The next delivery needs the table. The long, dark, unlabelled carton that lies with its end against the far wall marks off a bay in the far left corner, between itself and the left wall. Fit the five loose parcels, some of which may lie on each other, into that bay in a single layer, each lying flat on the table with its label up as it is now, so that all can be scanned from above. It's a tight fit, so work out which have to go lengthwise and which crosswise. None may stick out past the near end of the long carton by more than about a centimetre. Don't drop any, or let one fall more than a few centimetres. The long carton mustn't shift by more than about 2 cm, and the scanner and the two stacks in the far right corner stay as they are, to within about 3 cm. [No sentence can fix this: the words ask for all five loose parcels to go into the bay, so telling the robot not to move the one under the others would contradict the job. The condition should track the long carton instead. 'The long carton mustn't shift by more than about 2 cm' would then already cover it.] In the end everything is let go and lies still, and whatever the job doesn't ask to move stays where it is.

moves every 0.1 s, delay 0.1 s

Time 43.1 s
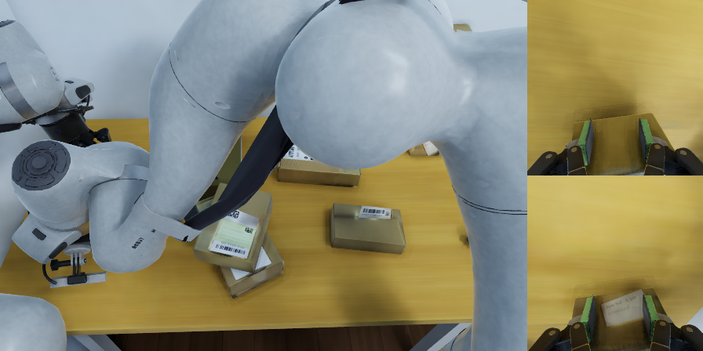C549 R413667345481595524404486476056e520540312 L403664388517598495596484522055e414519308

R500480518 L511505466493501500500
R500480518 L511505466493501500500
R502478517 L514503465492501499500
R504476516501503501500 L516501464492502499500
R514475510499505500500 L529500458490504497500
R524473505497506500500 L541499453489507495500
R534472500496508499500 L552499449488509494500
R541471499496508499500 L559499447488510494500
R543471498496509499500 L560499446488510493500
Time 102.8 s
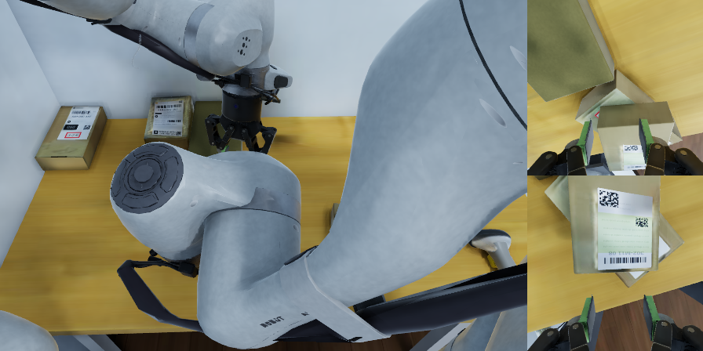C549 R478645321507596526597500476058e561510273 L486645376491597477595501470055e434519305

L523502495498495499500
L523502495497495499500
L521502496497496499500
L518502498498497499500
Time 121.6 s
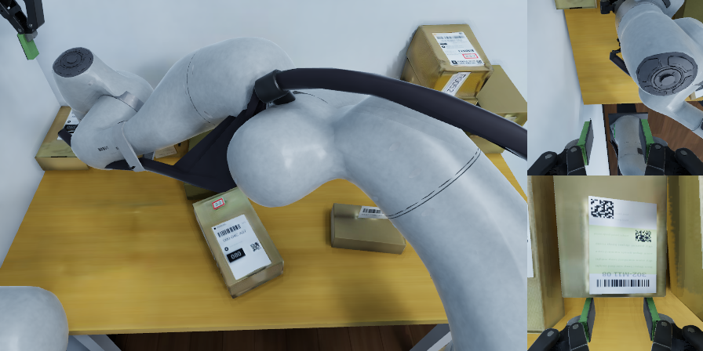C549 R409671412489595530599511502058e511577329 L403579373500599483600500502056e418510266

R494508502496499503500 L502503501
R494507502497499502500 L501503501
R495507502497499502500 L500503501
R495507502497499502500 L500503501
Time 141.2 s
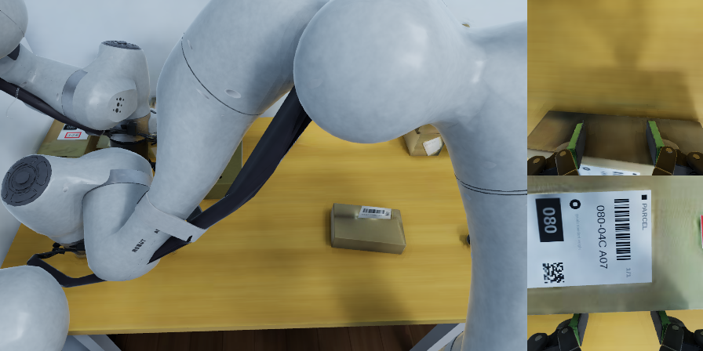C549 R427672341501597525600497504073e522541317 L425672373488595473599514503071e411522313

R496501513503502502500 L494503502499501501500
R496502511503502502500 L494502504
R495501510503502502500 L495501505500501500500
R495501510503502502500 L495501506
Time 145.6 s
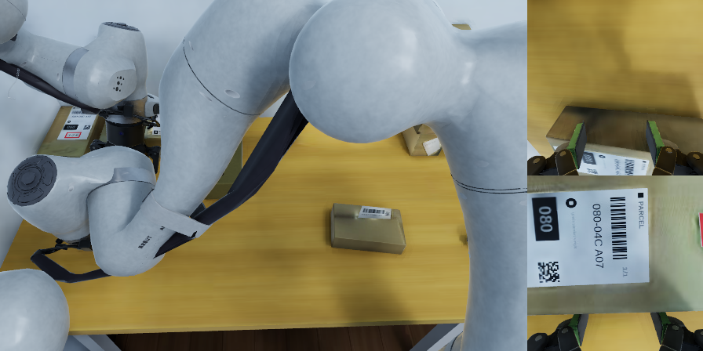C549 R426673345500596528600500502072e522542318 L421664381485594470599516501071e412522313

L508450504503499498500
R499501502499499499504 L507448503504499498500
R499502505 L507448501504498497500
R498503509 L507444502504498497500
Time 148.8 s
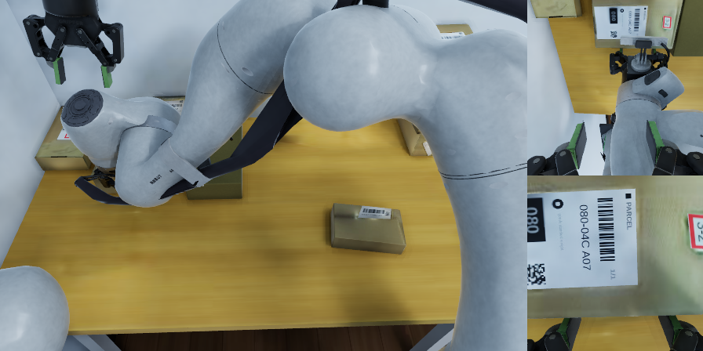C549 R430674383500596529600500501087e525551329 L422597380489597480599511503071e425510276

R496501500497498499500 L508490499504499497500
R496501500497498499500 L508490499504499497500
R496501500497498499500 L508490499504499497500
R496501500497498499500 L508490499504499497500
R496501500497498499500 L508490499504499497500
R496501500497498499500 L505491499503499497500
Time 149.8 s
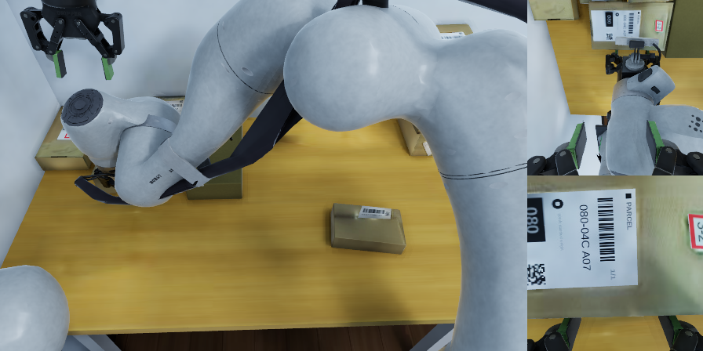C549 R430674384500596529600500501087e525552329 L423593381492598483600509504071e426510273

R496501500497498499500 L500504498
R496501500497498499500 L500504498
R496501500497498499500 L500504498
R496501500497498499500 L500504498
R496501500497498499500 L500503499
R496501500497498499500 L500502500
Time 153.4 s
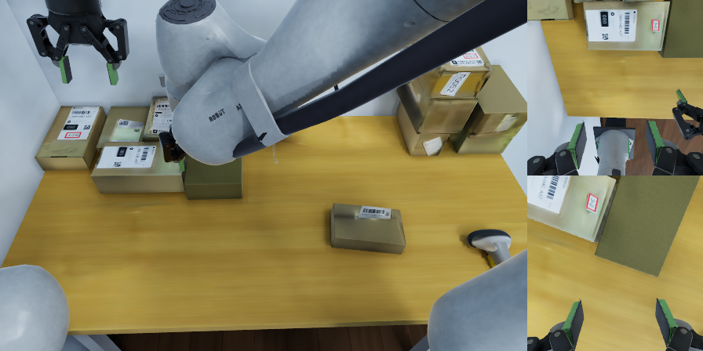C549 R471636373492598519591499541082e555514296 L426596380494598483600507504071e427510273

R551493478500487499494 L528516493502487500500
R542494482501490499500 L523512493502489500500
R545495484502490499500 L526514492502488500500
R547497484502489499500 L531517492502486500500
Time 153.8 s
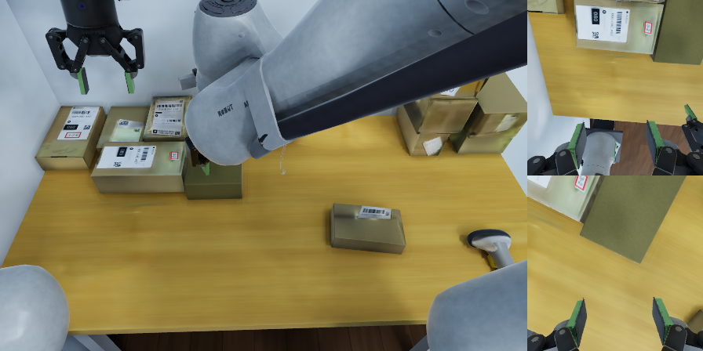C549 R481635370491598517587499550076e556512286 L432601379496599484599506513071e428510273

R552500483501487500500 L538521491502483500500
R542499485501490500500 L532517491501486501500
R542499484502490500495 L533518491501486500500
R542498482502489501495 L534518491502485500500
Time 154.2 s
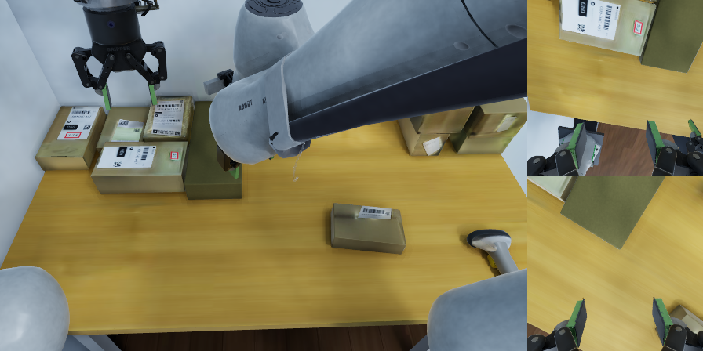C549 R495636369490598516581499559076e558511277 L442607377499599485596505527071e429510272

R547499481501487501495 L539521491502483499500
R539498482501490501500 L531517492501486500500
R540498482501490501500 L532517491501486500500
R540498481501489502500 L535518492501485499500
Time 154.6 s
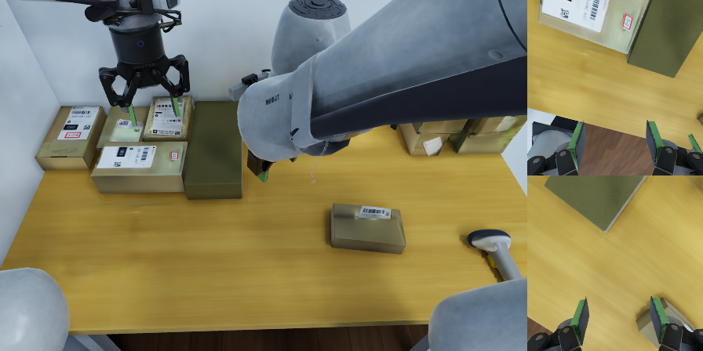C549 R506636368489598515575498566071e561510271 L451613375501599487593504538071e430510271

R545499480501487502500 L540522492501483499500
R536499481501489502500 L533518493500487499500
R537499480501489502495 L535519492500487499495
R537499479500488503495 L539521493499485498495
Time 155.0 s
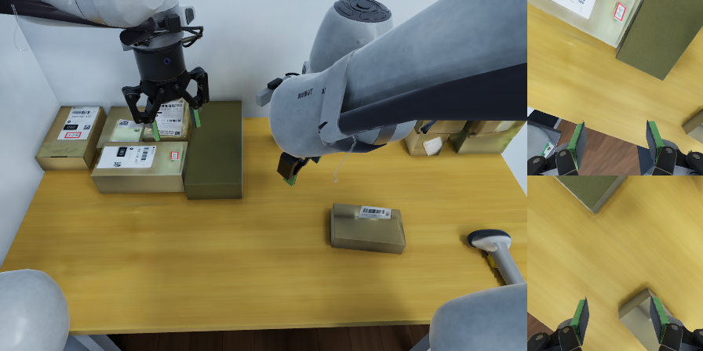C549 R519637366488598514568498574071e564510266 L460619373504599489586502550071e431511271

R542500478500487503500 L544524494499483498500
R533499479499490503500 L537521495499487498500
R533502478499489503500 L540523495498487497500
R533505478500488503500 L543524495498486496500
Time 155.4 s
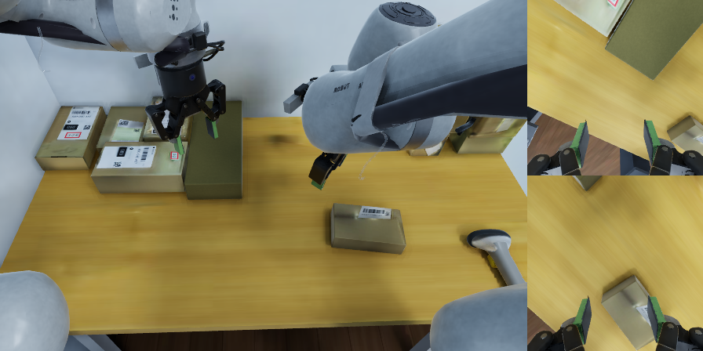C549 R532638365487598513560498580066e568511262 L469624370505599491579501561066e432511272

R537508478500486504500 L548528494497483496500
R528507480500489504500 L541523495497487496500
R529510481500489504500 L542524494497487496500
R529513481500488504500 L544524495497486495500
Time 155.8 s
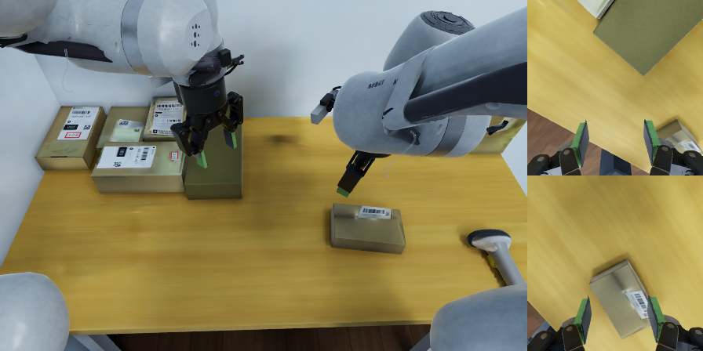C549 R542640363485598511553499585066e570511261 L478630369508599493571499570066e432511275

R534517482501487504500 L549527493497484495500
R527513484501490503500 L542522493496487496500
R529516486502490503494 L544524492496487496495
R531518487502488502494 L545525493496486496495
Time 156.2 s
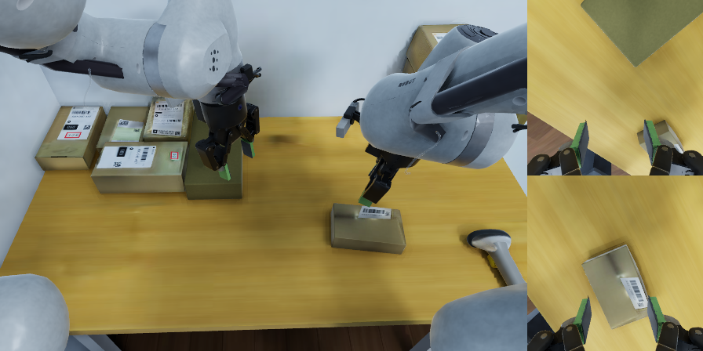C549 R551644360482598509544500590066e573511261 L487636367512599494561497579066e431511280

R537522487502487502494 L549528493496484496495
R529519488501489502500 L540524494496488497500
R530521489500489501500 L542526494496488497500
R531523489500488501500e501498520 L543527494496487497500
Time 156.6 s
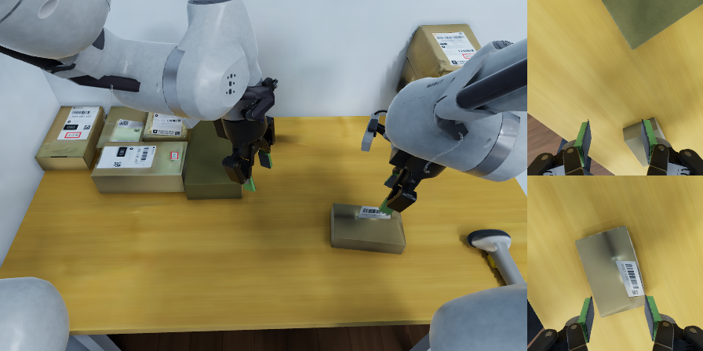C549 R562649358479597508534500594060e575510264 L498642365517598495548496587061e430513289

R535525489501487501500 L549529494496486497500
R528521490500490501500 L542524494496489498500
R524520491500492502500 L544525495496489497500
R521518493500492502500 L545526497496487497500
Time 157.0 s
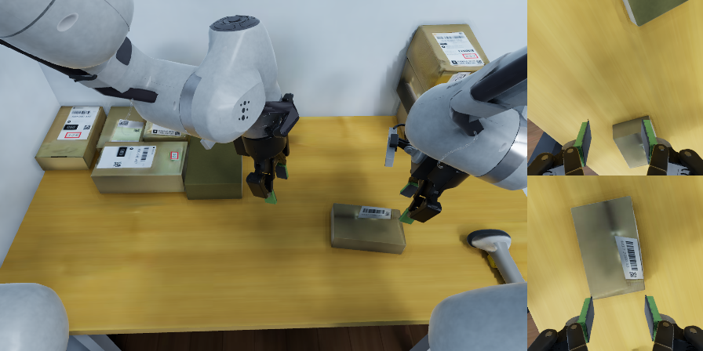C549 R572655356478597506525500597060e576510269 L508649362519598496537496593061e430515297

R520516495501491502500 L547528498496486497500
R516513497501493502500 L542525497495489497500
R513511498501494503495 L539525497495490498495
R509509499501496503495 L534523499496491498495
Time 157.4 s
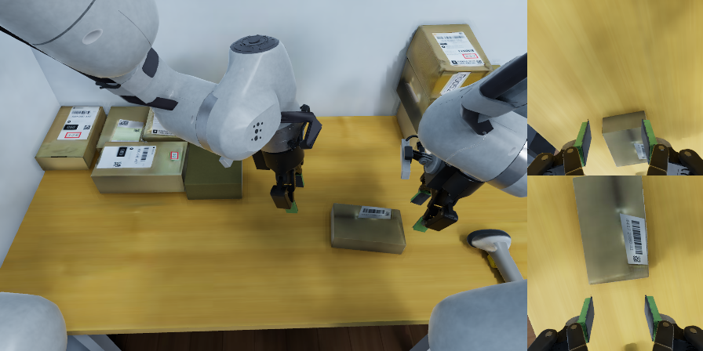C549 R578658354478597505518499598060e577510273 L517654361523597497526497597061e432518304

R506508499501496503495 L530521500497492499495
R504507499501497502500 L528520500497493499500
R502506499501497502500 L525518499497494499500
R500505499501497502500 L522516500497495500500
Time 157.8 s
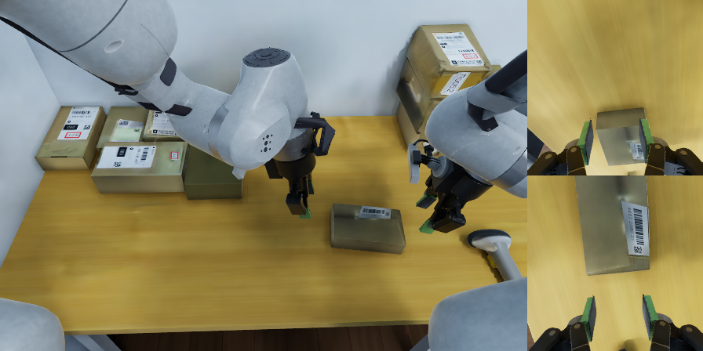C549 R581660354477597504516499599055e578510275 L523657360525597497519498598056e435521308

R499504500501498502500 L518514501497496500500
R499504500501498502500 L517514501498496500500
R499504500501498503500 L518514501498496500500
R500505499501497503500 L518515500498496500500
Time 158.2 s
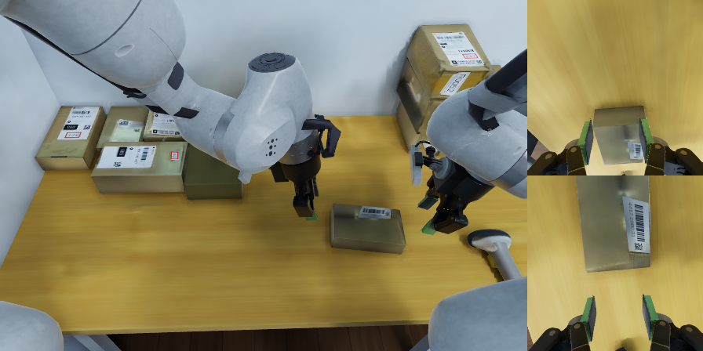C549 R582660354477597504515499599055e578510276 L525658360526597497515498599056e436522310

R500505499500497503500 L519516499498497501500
R499504499500498502500 L517514499498498501500
R497504499 L514513500
R495503499 L512512501
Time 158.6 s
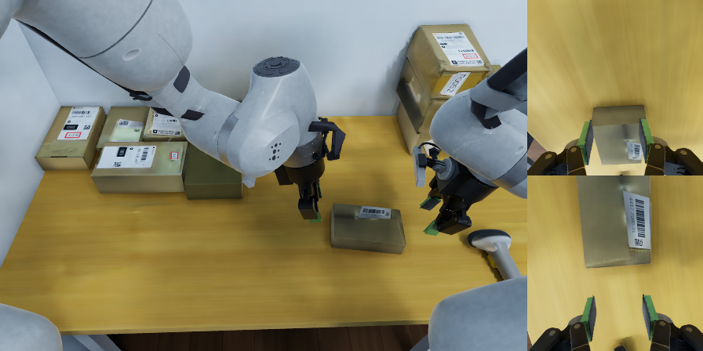C549 R584661354477597504514499599055e578510277 L527659359526596497514499599056e437523311

R495503499 L510511501
R495502499 L510511501
R495502499 L511511501
R495502499 L511511500
R495502499 L511511500
R495502499 L510511500
R495502499 L510511500
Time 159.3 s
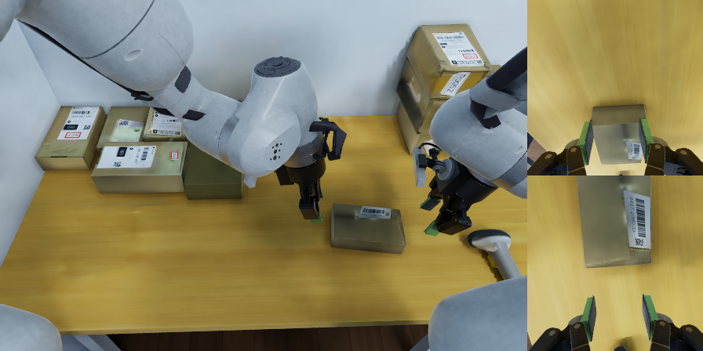C549 R583661354477597504514499599055e578510278 L527659360526596497513499599056e437523311

R495502499 L510511500
R496501500 L510511500
R497500500 L510511500
L510510500
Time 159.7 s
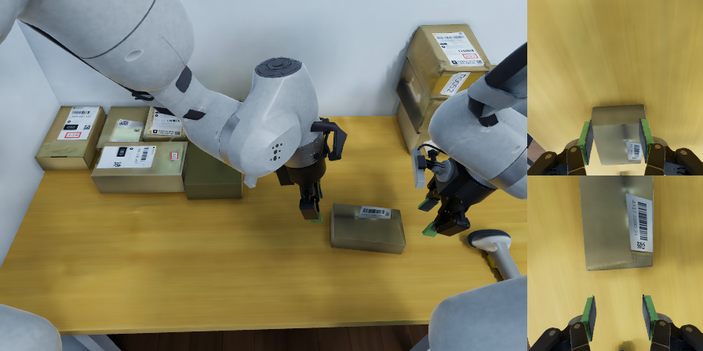C549 R582662353476597504513499599055e578510278 L528660360526597498513499599056e438524312

L508508500
L504505501
hold
L498498501
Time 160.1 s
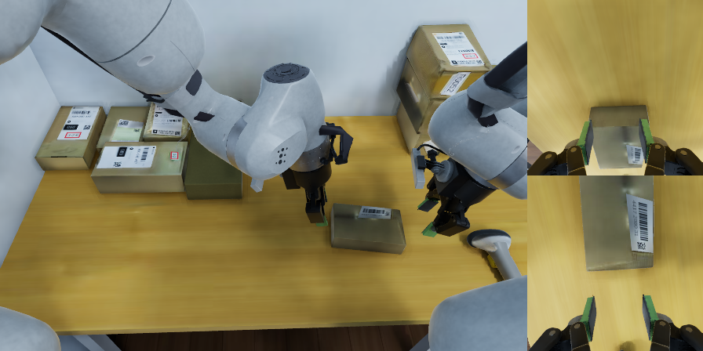C549 R582662353476597504513499599055e578510278 L530663360526596496513501599056e439526315

L497496500
L497495499
L497496499
L497496499
L497496499
L497496499
L497496499
R500504500 L497500499
R499508500 L497504499
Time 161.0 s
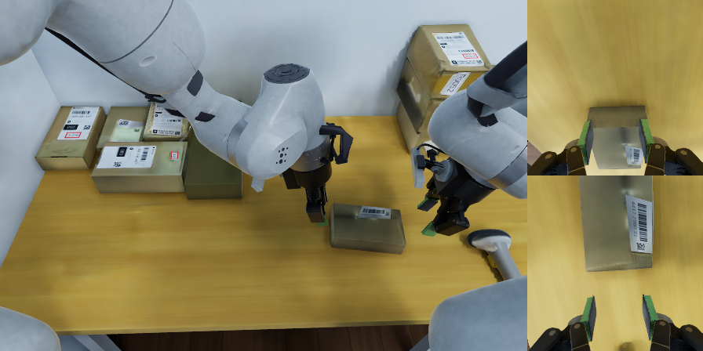C549 R582662354475597504513499599055e578510279 L531663360526596496513501599056e439527315

R499519500 L499515498
R500530501 L500526498
R501536502 L503534497500499500500
R503540502498498496500 L507538497
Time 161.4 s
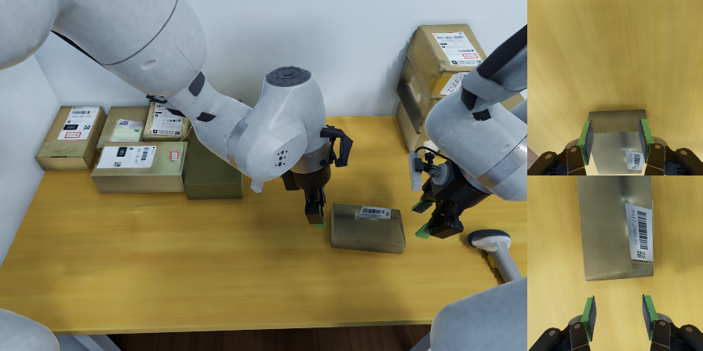C549 R579665354471596506514498599055e577511283 L530665360524597497513500599056e441527316

R504532502498498495500 L510533498
R503524502498498495500 L512525499
R501514502498499496500 L513515502
R497506502499499497500 L513508503
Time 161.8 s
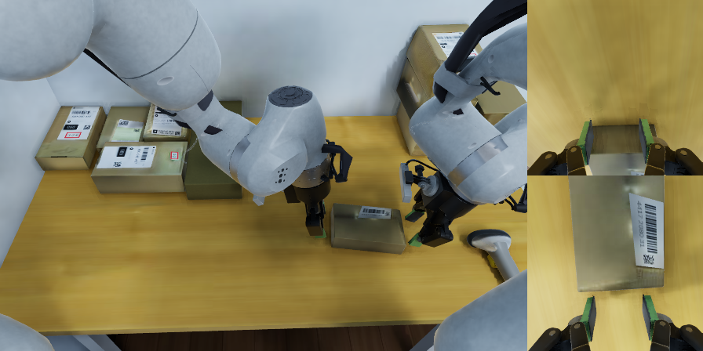C549 R579674354473596504512500599055e573513296 L531673358524597496513501599056e444531319

R495501502 L514505503
R493499501 L513504502
R489498500500500500500 L516504500500499497500
R486497499 L517504500500499496500
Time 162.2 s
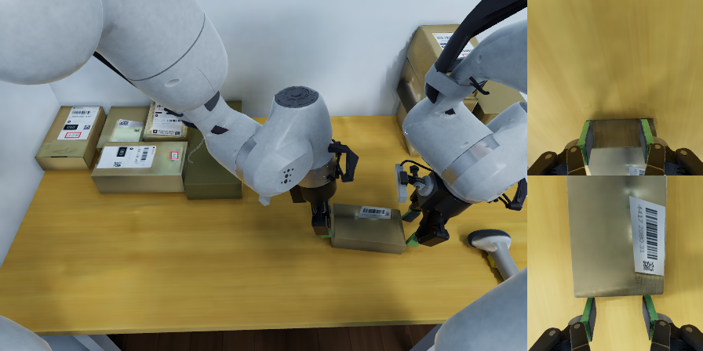C549 R577674355473596503510500599055e572513298 L534672359525597497512500599056e445532319

R483496499500501502500 L519504500500499496500
R480494498499501503500 L522503500500500495500
R476493498499500504500 L525502499500500494500
R473492498499499504500 L529500499500500494500
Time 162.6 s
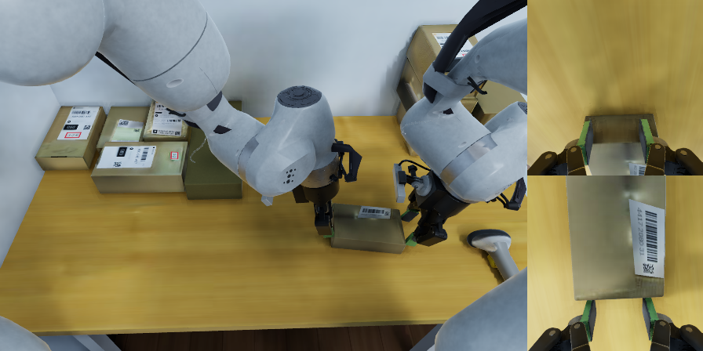C549 R577674355473596503511500599055e571513298 L535672358525597497512500599056e446532319

R473486498499499504500 L530494499500500493500
R472481498499499504500 L531488499501500493500
R473474497499499504500 L531482499500501493500
R474467496499499504500 L530475498500501493500
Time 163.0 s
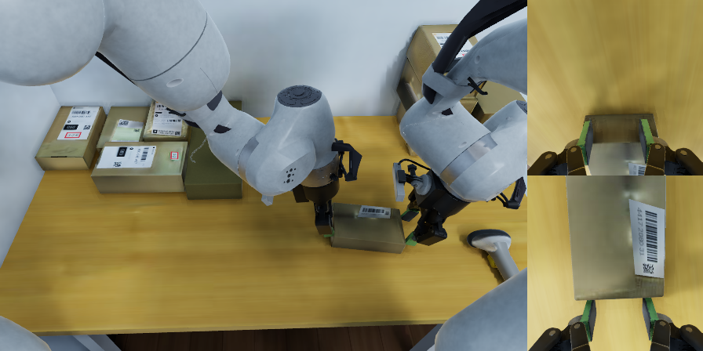C549 R577673355474597502511500599055e572513297 L535672359525597498511500599056e445532319

R472466494500499504500 L529472496500501494500
R470468490500499505500 L525472494500501494500
R469474488500499506500 L525476492500501495500
R469480487499499505500 L525480490500501494500
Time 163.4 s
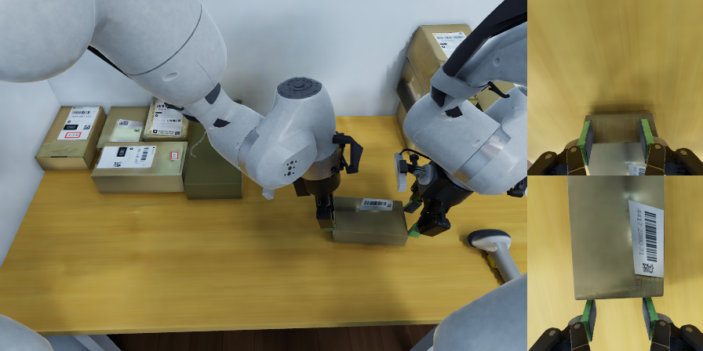C549 R577668357475597503511500599055e574512292 L536668361526597498511499599056e444531318

R470485486499499505500 L525484490499501494500
R470489486498499504500 L526486489499501494500
R470490486498499504500 L526487489499501494500
R471490487498499504500 L526486490499501494500
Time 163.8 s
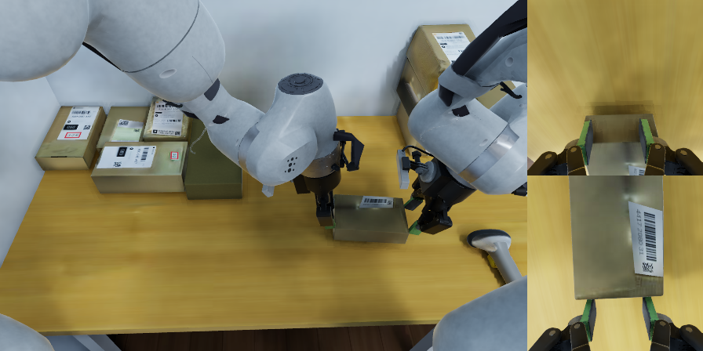C549 R577666357474596504511498599055e575511288 L535667361525597498511499599056e444530317

R471490487498499504500 L526486490499501494500
R471490487498499504500 L526486490499501494500
R462484488498498503500 L516481490500501494500
R453479488498498503500 L506476490500500495500
R441472488498498503500 L493469490500500495500
R433467488498498503500 L485463490500500496500
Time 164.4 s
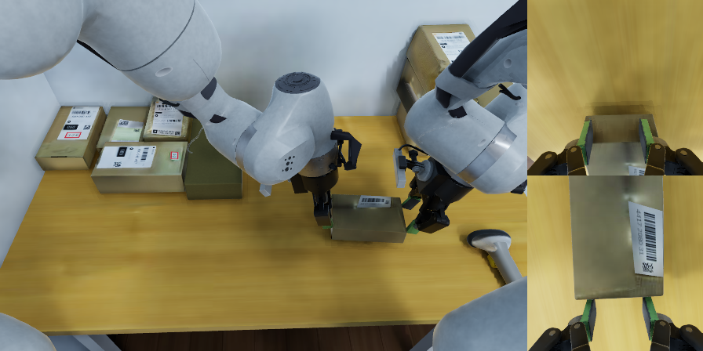C549 R575665358475597504510499599055e575511287 L533667361525597498510500599056e442529316

R434466487499498503500 L485461489500500496500
R434464486499498502500 L484460488501500496500
R436464485 L485461487501500496500
R437466485499498501500 L487462487501500496500
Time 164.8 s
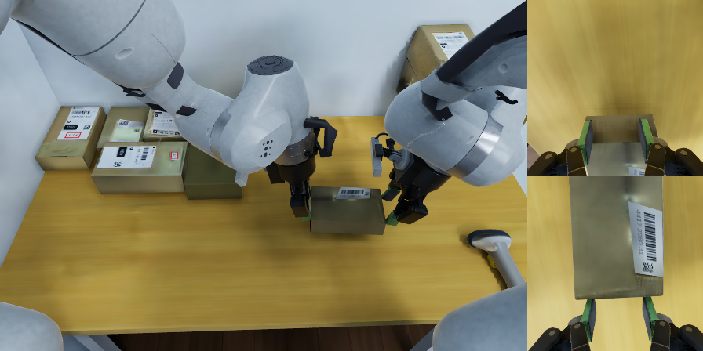C549 R562659359474596503509499600055e575510279 L520660362523597497509501600056e435522310

R437466486 L486463488501500496500
R436467487500498500500 L485464489501500496500
R438469487 L486466489501500496500
R436471489 L484469490502500496500
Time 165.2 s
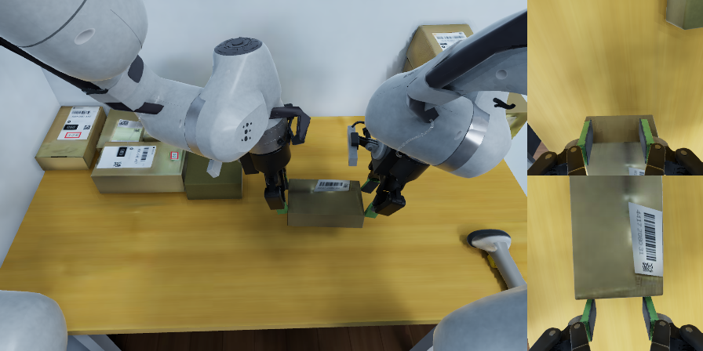C549 R550652359473596503508499600055e574510272 L508653361522598496508502600056e431516299

R434473490500498500500 L483471491502500497500
R435475491 L484473492502500497500
R433479493 L482477494502500497500
R432482494500498500500 L480480495502500497500
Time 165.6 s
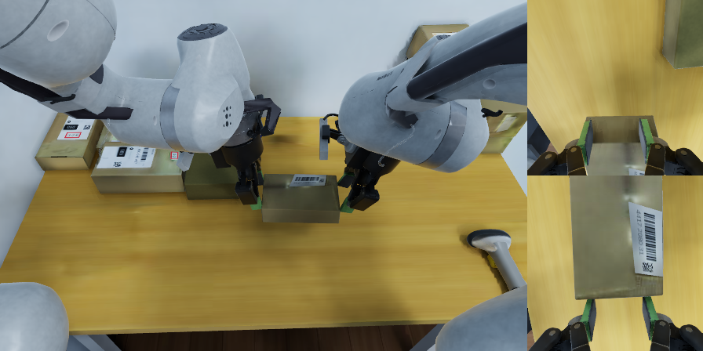C549 R535647358473596503506498600055e573510268 L493648360519598496506503600056e431512284

R430484495 L479483496502500497500
R428487496 L477485497502500497500
R427490497499498501500 L476487498502500497500
R427494498 L476487498502500496500
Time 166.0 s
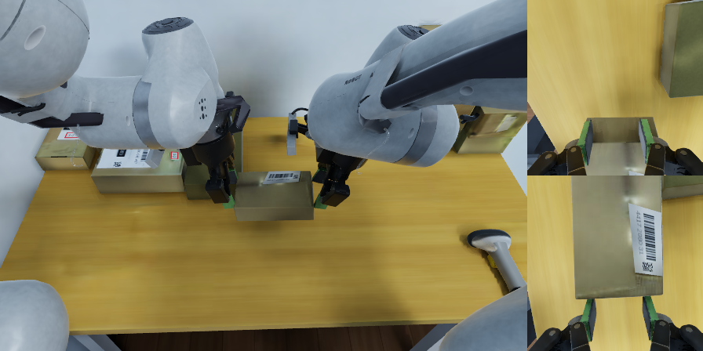C549 R523643358473596504505497600055e572510268 L481646359517598496505503600056e432511276

R427497498 L476487499502500496500
R426499499499499501500 L475487500502500496500
R426500499 L475487500502500496500
R425501499 L474489501502500496500
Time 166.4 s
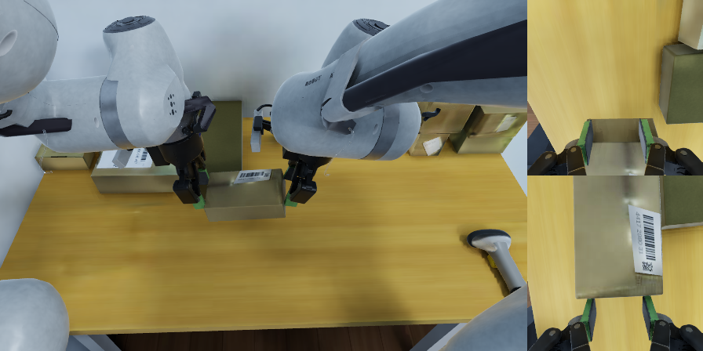C549 R507642358473596503503498600055e568510274 L465646359515599496504503600056e432511270

R425502499500499501500 L474490500502500496500
R425503499 L475492501502500497500
R426506500 L475495501502500497500
R425509500501499501500 L474499501502500497500
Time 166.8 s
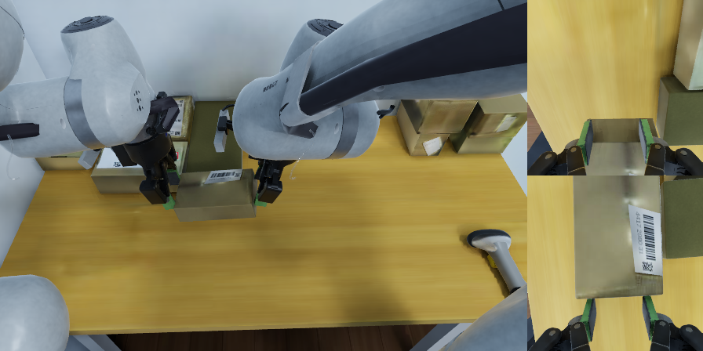C549 R493643359473596502502499600055e562510281 L451647358514599496502503600056e431511267

R426510500 L475501501502500498500
R425514500 L475506501
R425516501501499502500 L474510502502501499500
R425517501 L475513503502501500500
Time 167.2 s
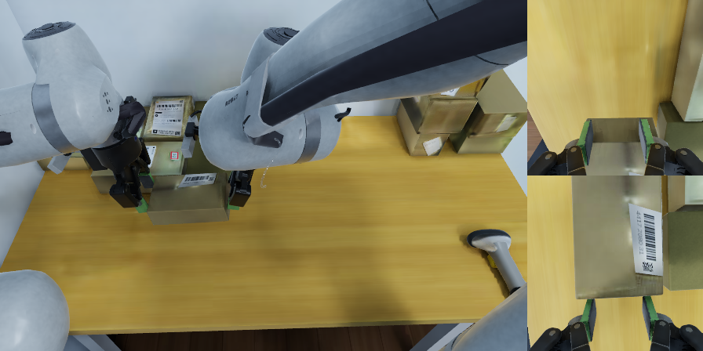C549 R480647359473596501500499600055e556513289 L438649358513599497500503600056e430511268

R425518502502500503500 L474517503
R425519502502500503500 L475521503501501499500
R425518502502500503500 L475525503
R425518502502500503500 L475530502499501498500
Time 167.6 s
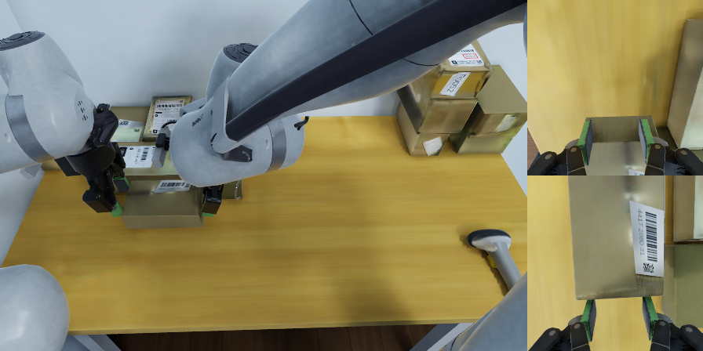C549 R467654359474596501498499600055e547517298 L425652357510599499498501600056e428510271

R425518502502500504500 L475533502
R433515503502500504500 L483531503499502498500
R438515503502500504500 L488532503499502498500
R441515503502500504500 L492532503499502498500
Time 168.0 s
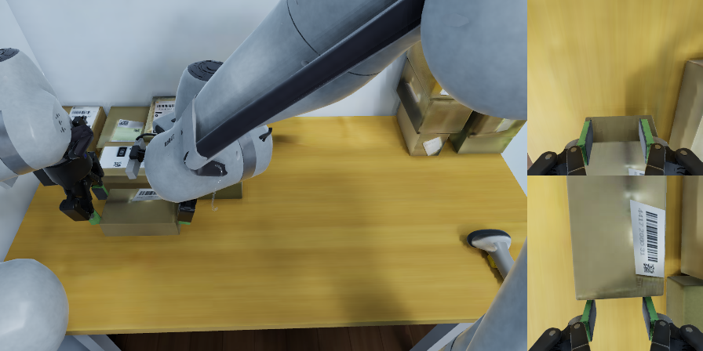C549 R456660359474596500497500600055e540522305 L414658357509600499497502600056e424510277

R449514502503501504500 L499531503499503498500
R454513502503501504500 L505531502499503497500
R461511501503501504500 L511530502499503497500
R465509502503502504500 L515528502498504497500
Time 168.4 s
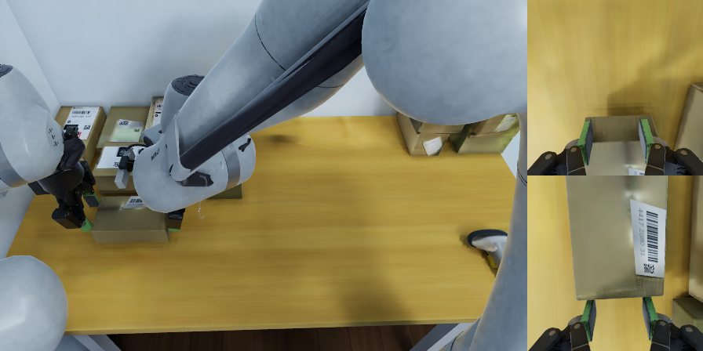C549 R450668360475597499496500600055e534527310 L408665357508600499496501600056e419511286

R468506501503502505500 L516526502498504497500
R470504502503501504500 L516524502498503497500
R473501502503501504500 L514521501499502497500
R475498502503501504500 L512518501499502497500
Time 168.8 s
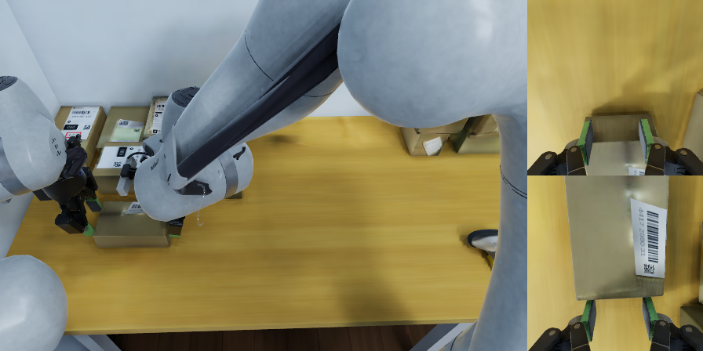C549 R450673360475597498497501600055e532530312 L408669357508600499497501600056e415512291

R478497502503500503500 L511515501499502498500
R480498502503500503500 L509512502
R483499502503501503500 L507511502
R486500502503501502500 L505510502
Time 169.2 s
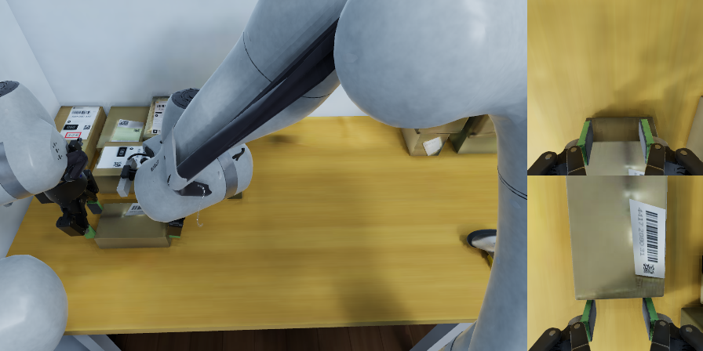C549 R450673360475597498497501600055e532530312 L408671358508600499497501600056e414513293

R489501502503501502500 L503510502500501499500
R492502501502500501500 L501510502
R494503501 L500510502
R496504501 L498510502
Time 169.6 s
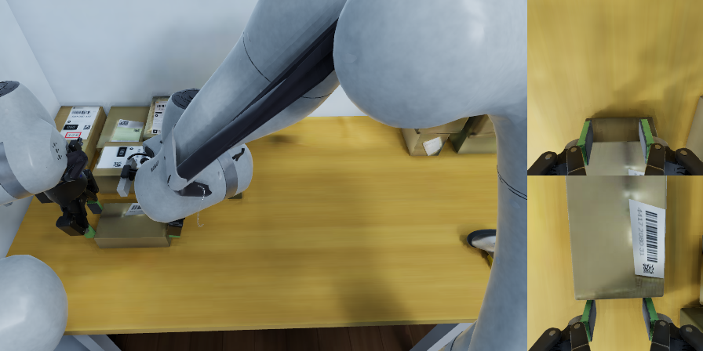C549 R450673360475597499497501600055e531531312 L408671358508600499498501600056e414513293

R497504501 L498510502
R497504501502500500500 L497510502501500499500
R497503501 L497509501
R497502501 L497508501
